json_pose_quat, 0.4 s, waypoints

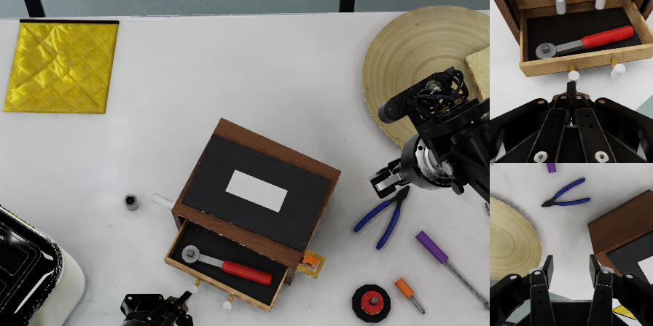R 423 -215 216, 23 13 -96, -49 87 0, 47. L 278 91 58, 59 -45 -67, -61 -79 -1, 0. Camera 101 5 1175, 33 -1 -94, -3 -100 0
{"right": {"position": [0.423, -0.215, 0.216], "rotation": [0.129, -0.250, 0.959, 0.032], "gripper": 0.047}, "left": {"position": [0.278, 0.091, 0.058], "rotation": [0.126, 0.864, -0.295, 0.387], "gripper": 0.000}}

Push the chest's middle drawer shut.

{"right": {"gripper": 0.048}, "left": {"position": [0.317, 0.068, 0.057], "rotation": [0.129, 0.863, -0.294, 0.389]}}
